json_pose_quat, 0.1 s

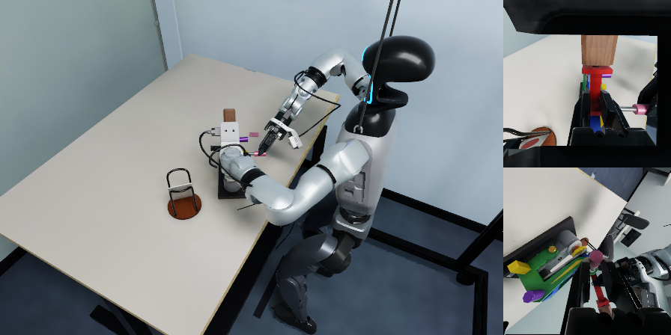R 254 74 144, 17 80 -57, -40 59 70, 16. L 332 116 168, 53 -73 -44, -82 -58 -2, 14. Camera -94 711 843, 35 -59 -73, -86 -52 1
{"right": {"position": [0.254, 0.074, 0.144], "rotation": [0.171, -0.146, 0.875, 0.429], "gripper": 0.016}, "left": {"position": [0.332, 0.116, 0.168], "rotation": [0.236, 0.751, -0.394, 0.474], "gripper": 0.014}}

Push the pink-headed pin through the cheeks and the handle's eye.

{"right": {"position": [0.260, 0.078, 0.145], "rotation": [0.172, -0.145, 0.875, 0.429], "gripper": 0.000}, "left": {"position": [0.332, 0.115, 0.169], "rotation": [0.238, 0.750, -0.394, 0.475], "gripper": 0.000}}
